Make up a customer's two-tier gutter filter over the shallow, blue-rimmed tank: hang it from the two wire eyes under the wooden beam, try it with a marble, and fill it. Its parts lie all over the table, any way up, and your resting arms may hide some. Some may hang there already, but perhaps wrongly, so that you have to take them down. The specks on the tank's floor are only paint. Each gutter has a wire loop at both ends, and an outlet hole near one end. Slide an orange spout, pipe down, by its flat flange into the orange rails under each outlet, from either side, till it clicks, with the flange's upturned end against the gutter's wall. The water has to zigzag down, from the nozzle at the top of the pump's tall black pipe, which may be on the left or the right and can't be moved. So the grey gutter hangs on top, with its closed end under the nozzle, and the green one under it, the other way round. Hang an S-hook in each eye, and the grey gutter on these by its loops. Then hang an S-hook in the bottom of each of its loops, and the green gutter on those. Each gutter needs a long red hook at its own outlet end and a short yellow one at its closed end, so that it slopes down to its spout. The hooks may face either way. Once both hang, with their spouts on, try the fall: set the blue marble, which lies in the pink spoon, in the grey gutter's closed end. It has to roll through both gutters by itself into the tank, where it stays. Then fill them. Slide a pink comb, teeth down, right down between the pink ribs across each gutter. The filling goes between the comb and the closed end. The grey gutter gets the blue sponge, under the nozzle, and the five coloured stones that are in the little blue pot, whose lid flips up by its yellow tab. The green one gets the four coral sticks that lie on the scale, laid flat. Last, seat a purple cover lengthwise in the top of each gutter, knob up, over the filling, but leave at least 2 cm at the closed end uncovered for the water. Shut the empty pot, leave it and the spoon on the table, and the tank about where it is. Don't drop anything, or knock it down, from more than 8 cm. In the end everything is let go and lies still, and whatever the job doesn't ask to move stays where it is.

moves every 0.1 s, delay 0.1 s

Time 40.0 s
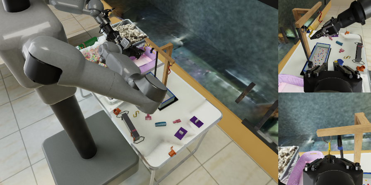C551 R510689483554550568567524430003e511639356 L478692485555566449433498426018e351619520

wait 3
R503499504
R506499508501500499497
R508498508
R507500506
R506501505
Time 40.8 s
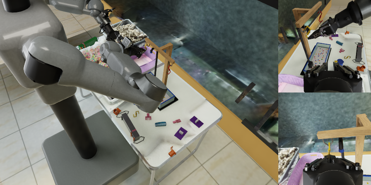C551 R512689485554549568567524430003e511638357 L478692485555566449433498426018e351619520

R504502504
R503504504
R502506504
R502507503
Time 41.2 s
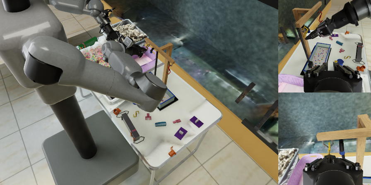C551 R514689487554548568567524430003e511638358 L478692485555566449433498426018e351619520

R501508502
R500509502
R499510501
R498507500
